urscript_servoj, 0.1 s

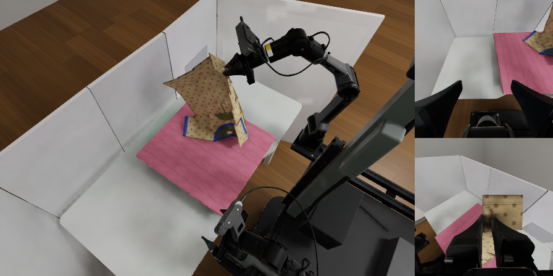R joints 31 83 -109 9 61 -12, 330 -65 512, 65 57 -51, 68 -73 6, 12. L joints 1 0 -29 -1 69 3, 99 306 261, 78 2 -63, 1 -100 -2, 100. Camera 10 463 1116, 31 -41 -86, -80 -60 0
servoj([0.5325, 1.4520, -1.8977, 0.1540, 1.0571, -0.2086]) # right
rq_move(224) # right
servoj([0.0151, 0.0050, -0.5051, -0.0130, 1.2069, 0.0558]) # left
rq_move(0) # left

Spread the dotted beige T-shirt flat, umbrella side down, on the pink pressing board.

servoj([0.4401, 1.3842, -1.9573, 0.1214, 1.0811, -0.0742]) # right
rq_move(255) # right
